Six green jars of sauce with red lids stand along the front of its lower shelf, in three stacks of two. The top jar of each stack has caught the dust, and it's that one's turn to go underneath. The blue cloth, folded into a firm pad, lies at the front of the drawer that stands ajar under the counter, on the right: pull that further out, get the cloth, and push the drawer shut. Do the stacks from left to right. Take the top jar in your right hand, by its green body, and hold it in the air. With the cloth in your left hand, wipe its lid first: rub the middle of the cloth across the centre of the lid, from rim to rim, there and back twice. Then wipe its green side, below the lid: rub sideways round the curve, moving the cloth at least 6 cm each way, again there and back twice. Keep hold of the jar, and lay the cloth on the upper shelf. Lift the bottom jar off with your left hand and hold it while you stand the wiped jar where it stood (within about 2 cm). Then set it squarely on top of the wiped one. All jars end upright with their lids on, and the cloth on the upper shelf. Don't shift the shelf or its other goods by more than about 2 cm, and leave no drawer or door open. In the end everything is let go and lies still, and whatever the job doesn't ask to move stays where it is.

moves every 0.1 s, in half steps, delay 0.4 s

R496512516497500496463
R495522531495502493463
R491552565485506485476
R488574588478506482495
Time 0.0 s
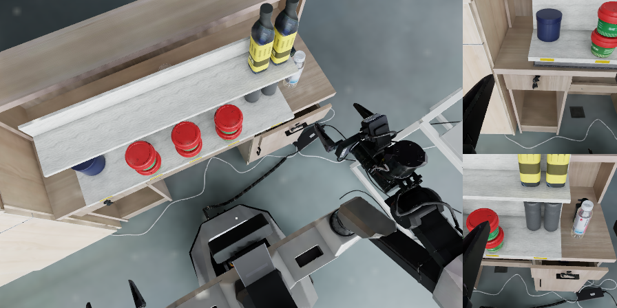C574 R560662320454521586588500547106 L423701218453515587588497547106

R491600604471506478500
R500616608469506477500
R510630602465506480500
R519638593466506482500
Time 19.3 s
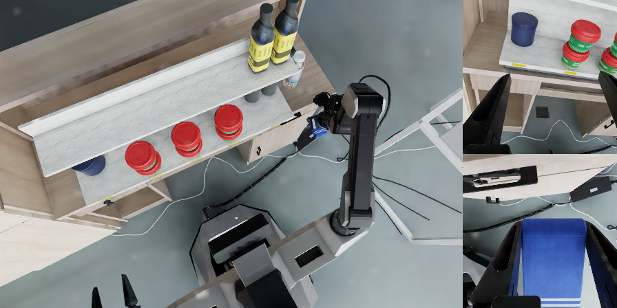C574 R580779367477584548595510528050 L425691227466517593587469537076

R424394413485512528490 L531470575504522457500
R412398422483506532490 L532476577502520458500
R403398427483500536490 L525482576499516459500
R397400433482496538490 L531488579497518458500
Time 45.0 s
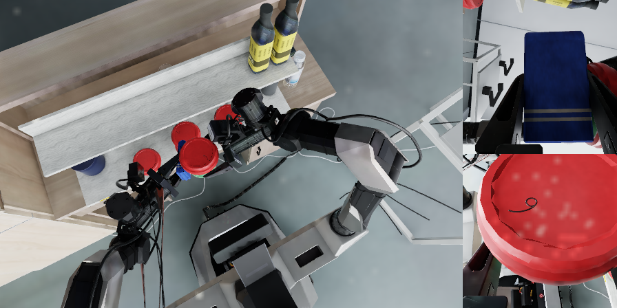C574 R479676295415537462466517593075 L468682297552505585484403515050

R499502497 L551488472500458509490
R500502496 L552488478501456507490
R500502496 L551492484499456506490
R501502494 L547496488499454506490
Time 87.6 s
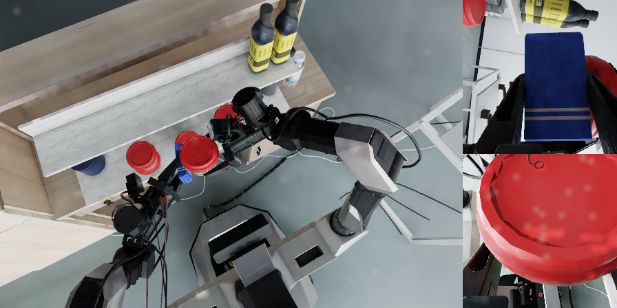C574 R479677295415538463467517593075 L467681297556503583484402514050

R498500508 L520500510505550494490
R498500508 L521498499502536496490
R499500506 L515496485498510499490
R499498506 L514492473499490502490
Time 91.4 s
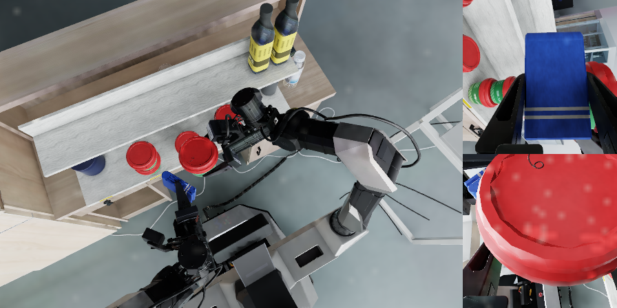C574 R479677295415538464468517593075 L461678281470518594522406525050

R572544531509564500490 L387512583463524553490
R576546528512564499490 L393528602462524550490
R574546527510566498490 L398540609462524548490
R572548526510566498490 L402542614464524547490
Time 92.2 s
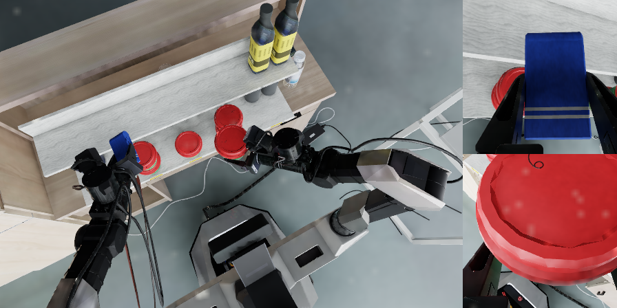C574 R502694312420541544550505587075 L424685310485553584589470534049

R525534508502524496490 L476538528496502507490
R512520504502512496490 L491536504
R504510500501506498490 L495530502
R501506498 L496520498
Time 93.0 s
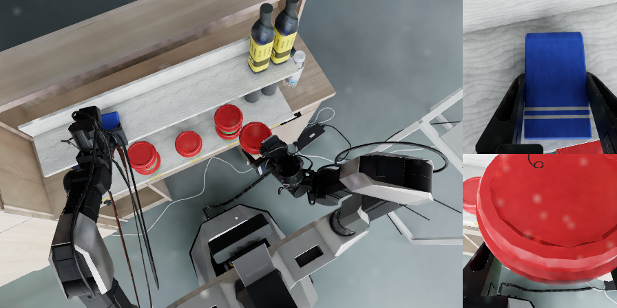C574 R514703317446538575581499559075 L411699327482564575597499524049

L496504498
L496502498
L496502498
hold
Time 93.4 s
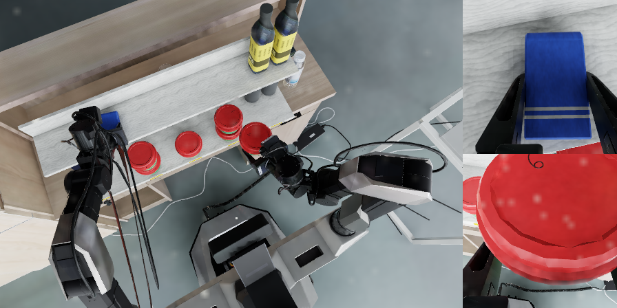C574 R515704317446538575581499558075 L411699327482563575597499524049

hold
hold
hold
L500500500500500500540
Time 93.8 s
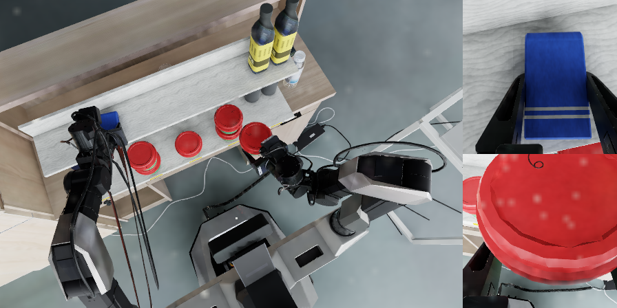C574 R515704317446538575581499558075 L411699327482564575597500524049

L500500500500500500540
L500498500500500500540
L501498503500500500529
L501498503500500500515
L501496503502500501506
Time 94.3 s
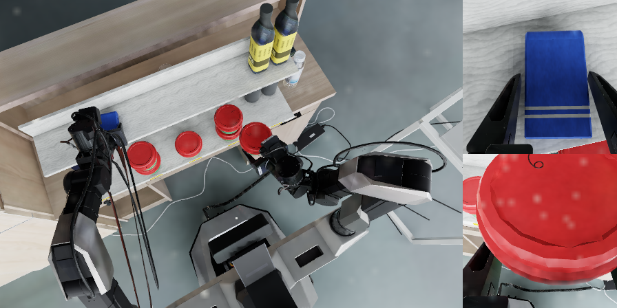C574 R515704317446538575581499558075 L411699327482564575597500524077

hold
hold
hold
L504484488
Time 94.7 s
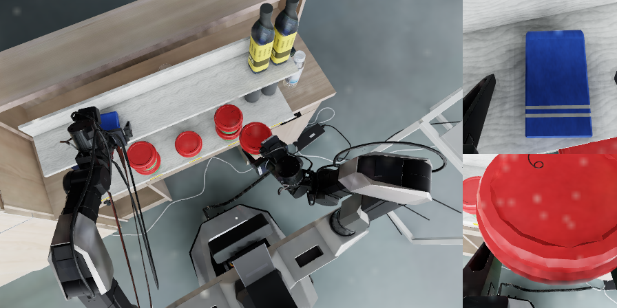C574 R515704317446538575581499558075 L411699327482564574597500524105

L506468476
L525456457503500499500
L541446443506500501500
L581472427511504501500
L611498421514506503500
L629526416512506502500
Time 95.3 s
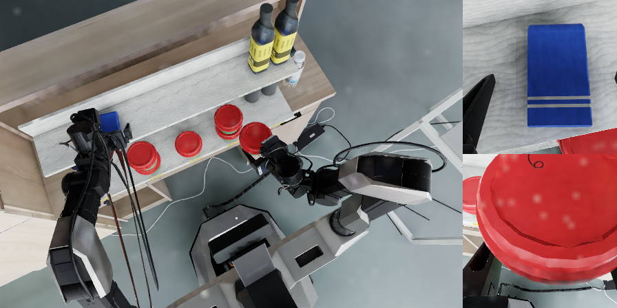C574 R515704317446538575581499558075 L411696323480565574597500525105

L631532417511506501500
L628554441512508502500
L625574464514510503500
L608602496514508503500
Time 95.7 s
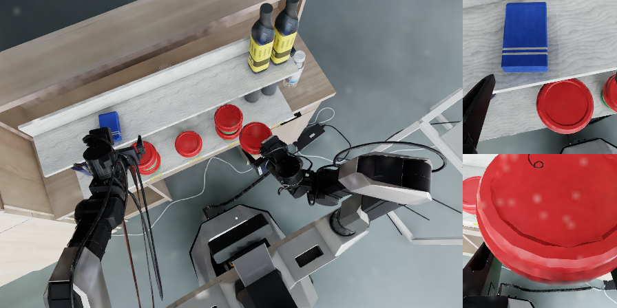C574 R515704317446538575581499558075 L428692309479556580597500525105

L595626518510508503500
L580638533509506505500
L572636540509504505500
L551634536505504503500
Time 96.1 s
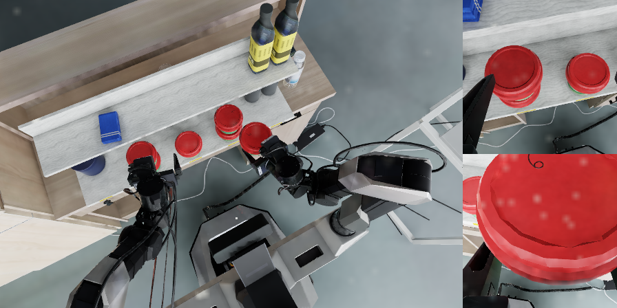C574 R515704317446538575581499558075 L450702303481545588598499522105

L531630532503504504500
L511598522
L503570515
L497532510
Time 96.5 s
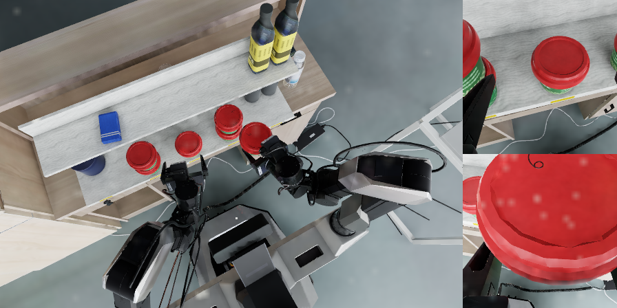C574 R515704317446538575581499558075 L464727310482538591598499519105

L497508505
L499498502
L499498502
hold
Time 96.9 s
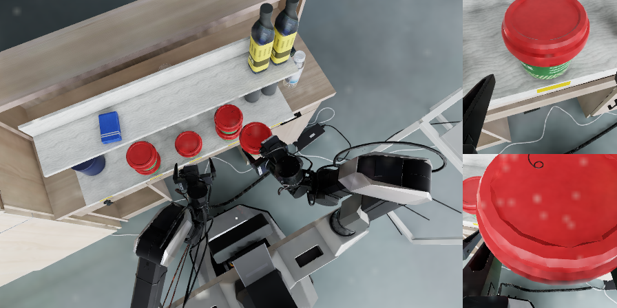C574 R515704317446538575581499558075 L466742313483538591598501518105

L493510517
L487522534
L480532546
L480538551
L484530548
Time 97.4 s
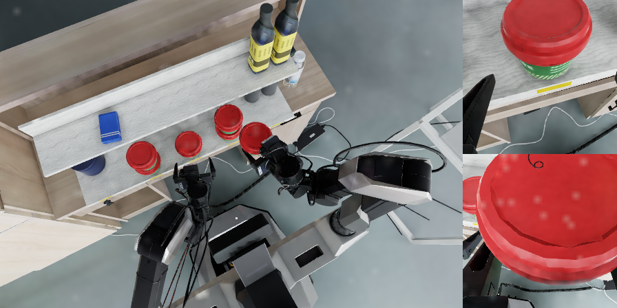C574 R515704317446538575581499558075 L466741314484537592598500517105

L488522544
L491518538
L492518537
L493512521
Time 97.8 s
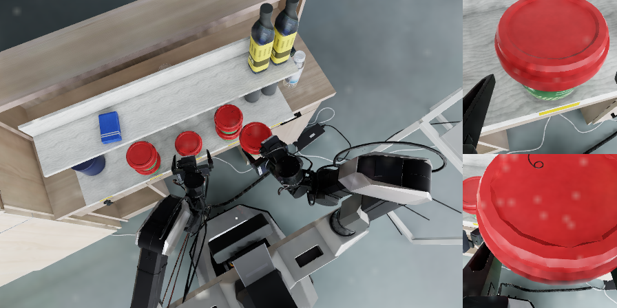C574 R515704317446538575581499558075 L462747323483537592598500518105

L496506507
hold
hold
hold
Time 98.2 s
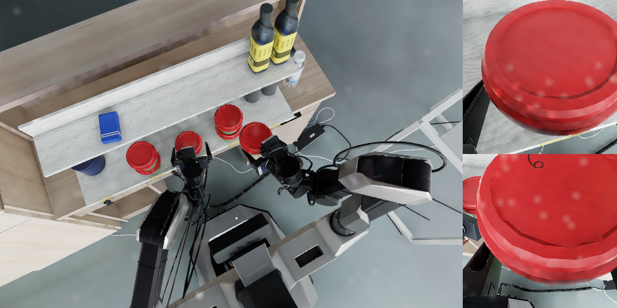C574 R515704317446538575581499558075 L461749330483536592598500518105

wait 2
L500502500498500499460
L500502500499500497460
L500500500501500498466
L500498500501498498483
L500498500500498500483
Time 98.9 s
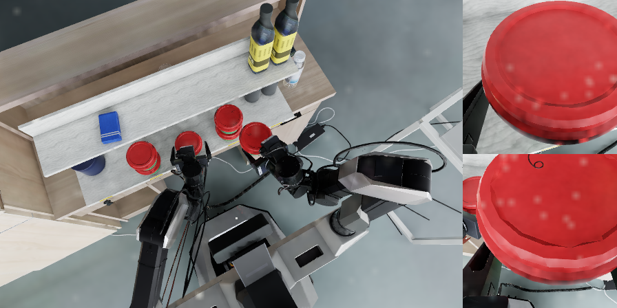C574 R515704317446538575581499558075 L461750330483537591598500518093

L500500500500500500483
hold
hold
hold
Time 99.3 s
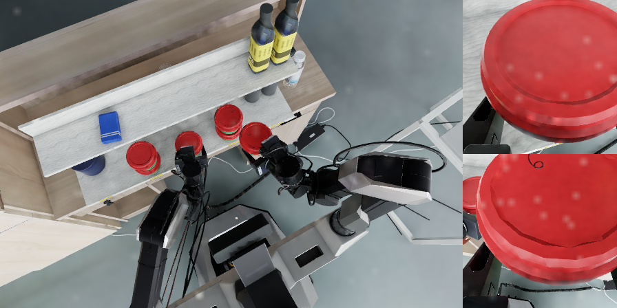C574 R515704317446538575581499558075 L461750330483537591598500518076

hold
L500484500
L500470500
R487512495 L507450481500514500490
R474524493 L515430463504526497490
R449552485 L519400433508544497490
R433574481 L520380414511556497490
R412596474497496492490 L481390398511544497490
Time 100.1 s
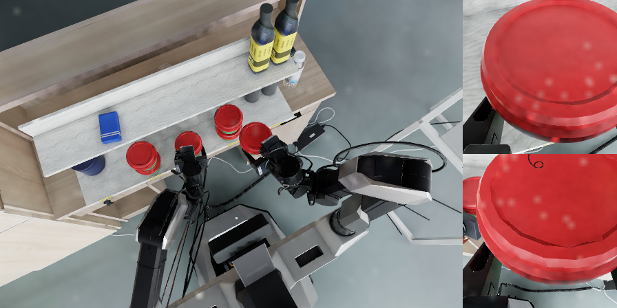C574 R514704317446537576582500558075 L461750327486541590599502514076

R403610470498496490490 L447408394511532497490
R399612470499498493490 L412434396507518499490
R401614469497498492490 L396448401504508500490
R401612478497498492490 L397454412507502499490
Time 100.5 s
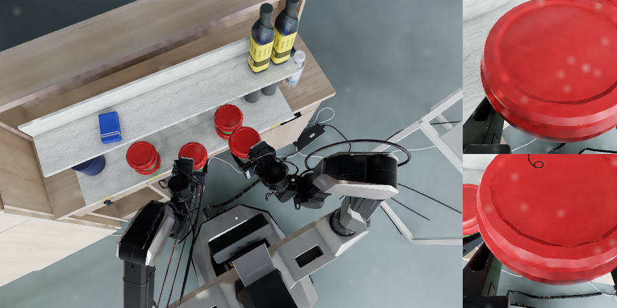C574 R503713315446536576582501558075 L466734310520541589598499478076

R404604486499498493490 L403456418507502499490
R415586516 L428464440506502501490
R425570540 L443468459508498502490
R438544562 L473476483508498502490
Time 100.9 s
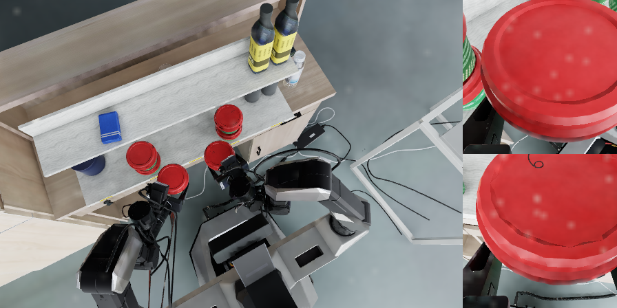C574 R481732310446537575581500558075 L448727288531541586594498467076

R450528578 L488482496506500501490
R460520576 L497482505508500502490
R462518573 L499482506508502502490
R478526547 L499482506508500502490
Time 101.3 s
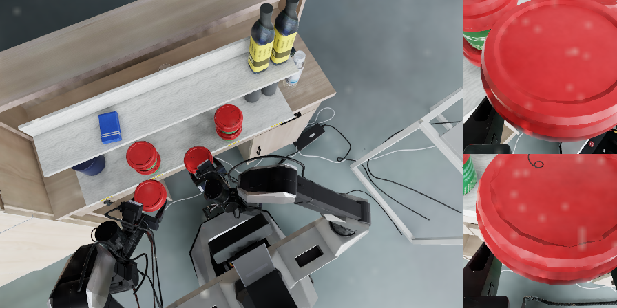C574 R468742315446539575581499559075 L439724280530541586595497468076

R490532524 L499484506506500501490
R499534506 L499486506506500501490
R496528498 L500492504
R496514500
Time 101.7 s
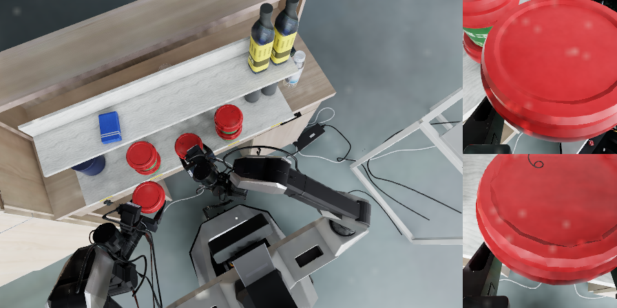C574 R461746328447538576582499558075 L439724280531540586594498467076

R498512499
R501512498
R503512499
R501512498
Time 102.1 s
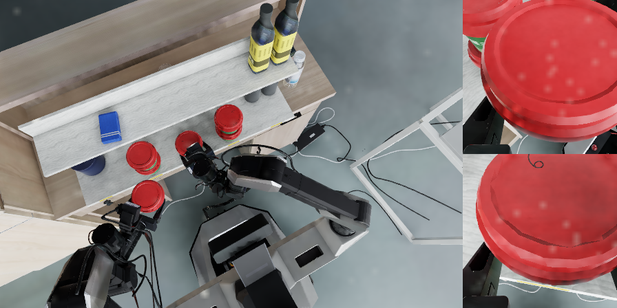C574 R461750329447537576582500557075 L439722281530538587595499467076

R502510496
R501508498
R501506498
R501506498
R501504498
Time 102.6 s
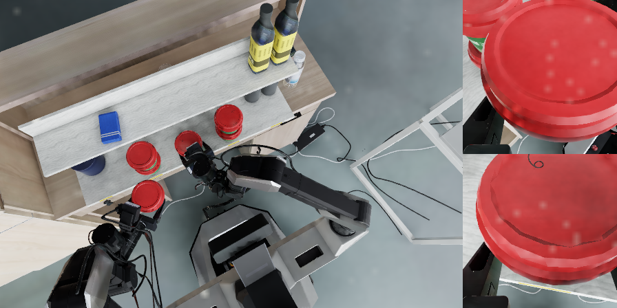C574 R461750329447537576582500557075 L439722281530538587595499467076

R501504498
R501504498
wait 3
R500502500500500500532
R500502500500500500532
R502500501500502500524
R501496503501502503506
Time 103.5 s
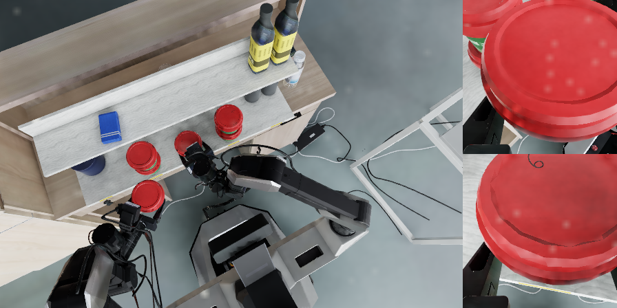C574 R461750329447537576582500558075 L439722281530538587595499467076

R501494503
R501494503
R499496502
R510492485496500498500
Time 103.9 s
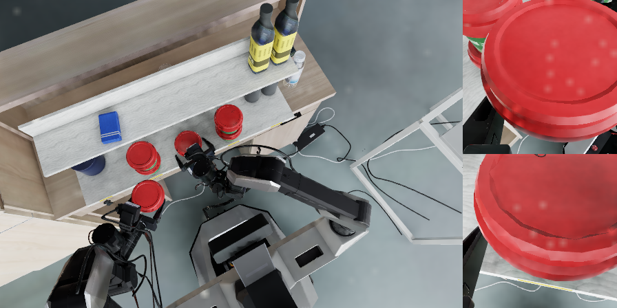C574 R461751328446538575581499558105 L439722281530538587595499467076

R522488471492500494500
R536478449487500491500 L511500513500494500490
R543466435483500489500 L524500528500488500490
R552456430483496489500 L554502556500482500490
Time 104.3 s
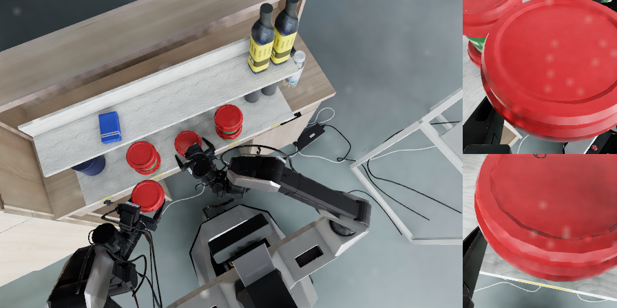C574 R461751328446539575581500558105 L439722281530538587595499467076

R558448433485494490500 L574500575502476501490
R582434468496482500500 L597500591502472501490
R600420498503468508500 L606500600502468501490
R623418524507466513500 L597498607504472500490
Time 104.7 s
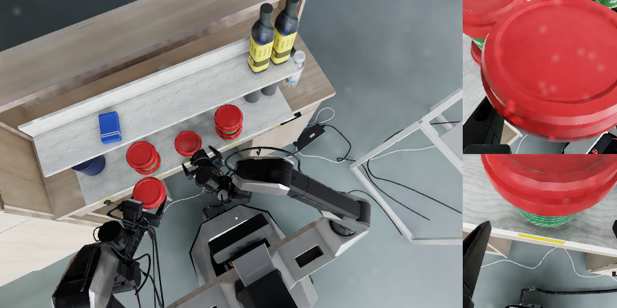C574 R470749317450552569581499559105 L441723286520539590598499479076

R630418536509468514500 L582498611504476500490
R619426558509466514500 L541502607503484499490
R609434584509466514500 L512504603503492499490
R583448613509474514500 L485506594503494499490
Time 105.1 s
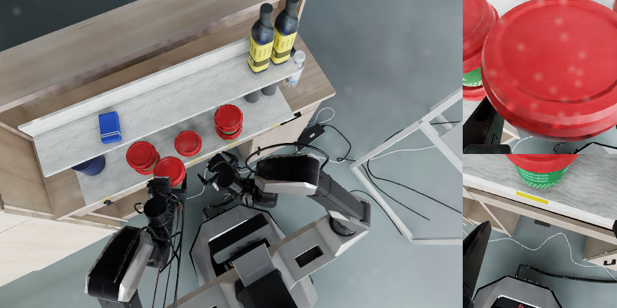C574 R486737312436552557567500575105 L457724304498540592600500502076

R564462628509480514500 L473510587
R541476607509486509500 L478518554
R531486584506494505500 L488524528
R515494540 L495524509
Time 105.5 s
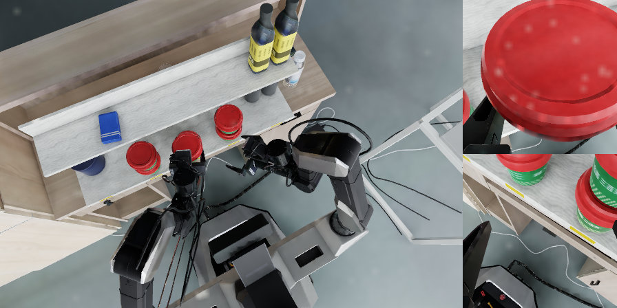C574 R504726323418543537541502591105 L463727323492539592600500508076

R509500518 L499520506
R503500504 L500516500
L499514497
L499512497
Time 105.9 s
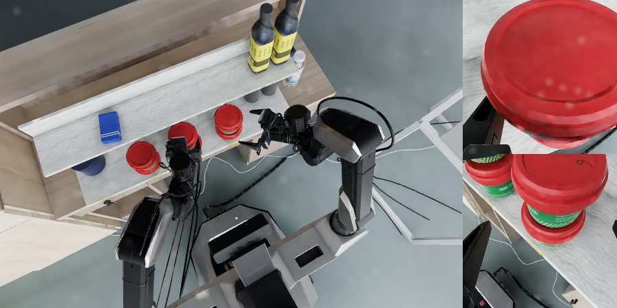C574 R509722338413538531534500594105 L459731330490538592599499511076

L499512497
L500514496
L500510496
L499508497
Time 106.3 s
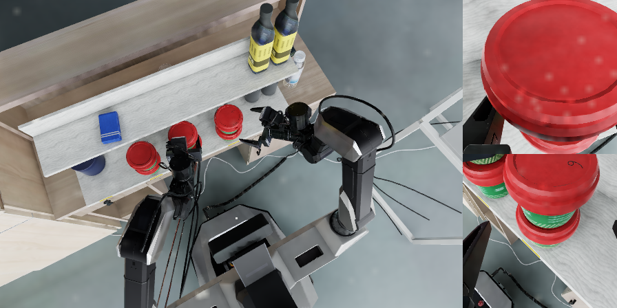C574 R510722338413538531534500594105 L459731331491537593599499511076

L498506499
L501504498
L501504498
L501504498
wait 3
L498502499500500500525
L500502500500500500525
L500502500500500500519
hold
L499496502
hold
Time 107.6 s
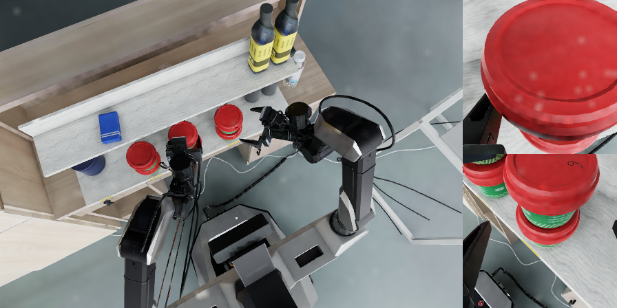C574 R510722338413538531534500594105 L459731331491537592599499510096

hold
L504494484500500500500
L509490466496500500500
L515486440493502501500
L523474426494502499500
L523474417492502498500
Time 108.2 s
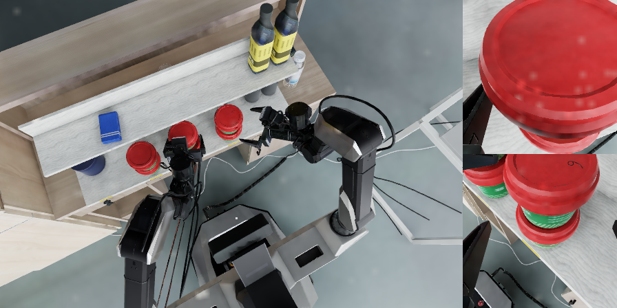C574 R510722338413538531534500594105 L459732330491538592599499510099

L521476416490504497500
L507458422490502497500
L493440427491498500500
L469404448494494499500
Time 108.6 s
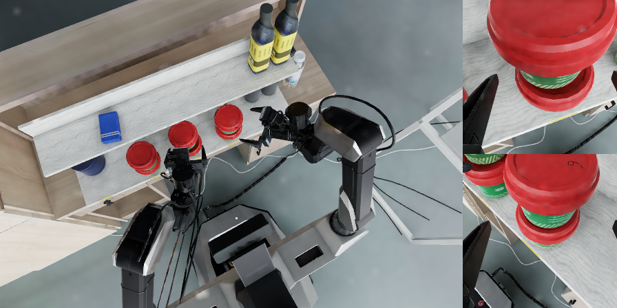C574 R510722338413538531534500594105 L462730317491543590600500510099

L453382464495494497500
L440366476496492495500
L436362480497490496500
L425374492496490498500
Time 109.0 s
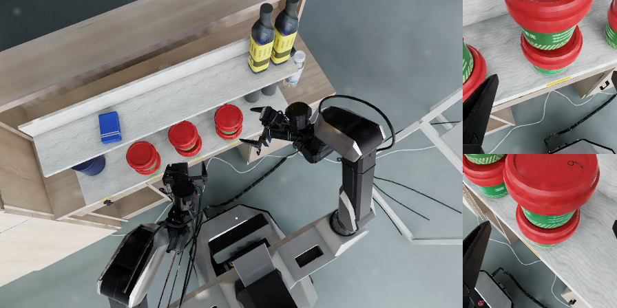C574 R510722338413538531534500594105 L461721303491551586600501510099

L415386507495490497500
L396422538495488497500
L388456563495488497500
L384490579492488498500
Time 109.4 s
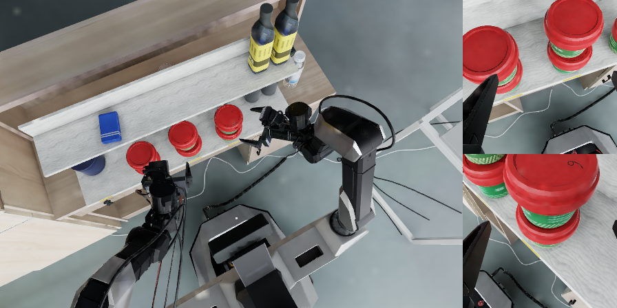C574 R510722338413538531534500594105 L451697299489555582599500514099

L388508586489490499500
L397510581491492500500
L404508576493492501500
L428504555496494500500
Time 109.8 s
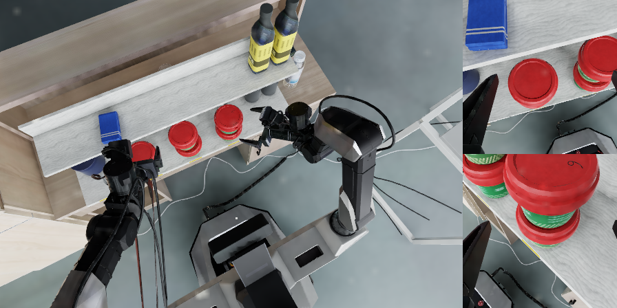C574 R510722338413538531534500594105 L431687308485559579598499519099

L449502541
L474502520
L488496510
L497496501
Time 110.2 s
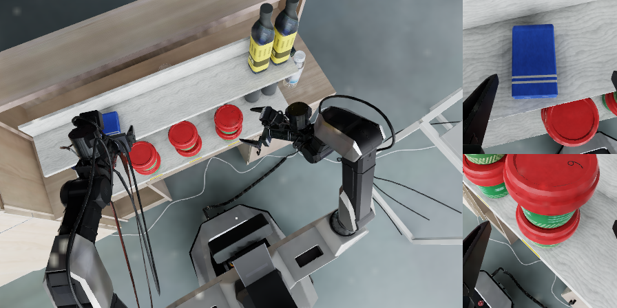C574 R510722338413538531534500594105 L414689323482564575597500523099

hold
hold
hold
R484512505 L497516505
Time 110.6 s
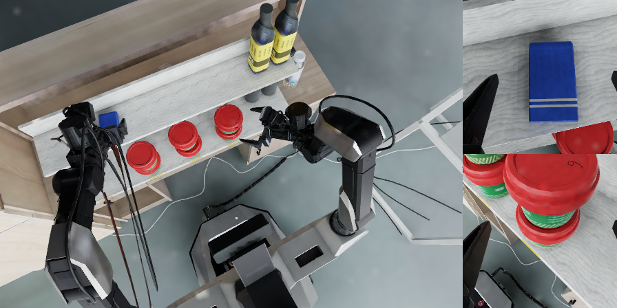C574 R510722338413538531534500594105 L411689325482564575597500524099

R469524511 L495532509
R456534515 L495542509
R450538517 L495548509
R451532515 L496544507
R455528513 L496538507
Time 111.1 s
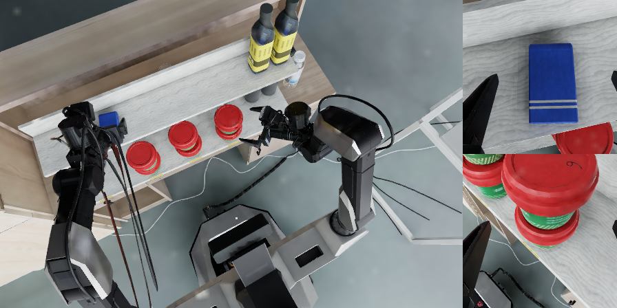C574 R508723340413537531533500594105 L411690326482563576597500524099

R461524509 L498524504
R464522508 L499512502
R479516505
R490510502
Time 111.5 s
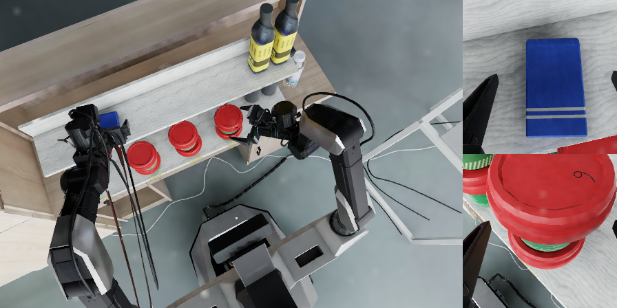C574 R498729343412537531533499594105 L411698328482564575597500524099

R497504501
hold
hold
R500502500498500499460 L498500499500500500460
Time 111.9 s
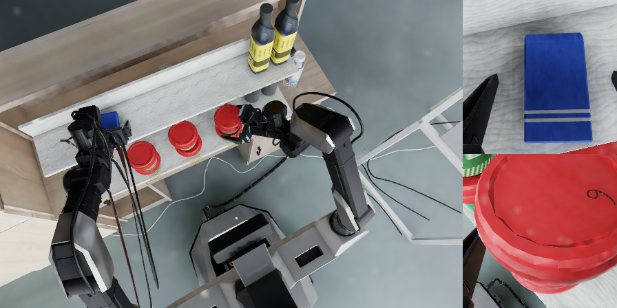C574 R495731344412537531533500594105 L411699328482564575597500524099

R500502500500500500460 L498500499500500500460
R500500500500500500465 L500500500500500500460
R500500500500500500484 L500500500500500500465
R500500500500500500484 L500500500500500500477
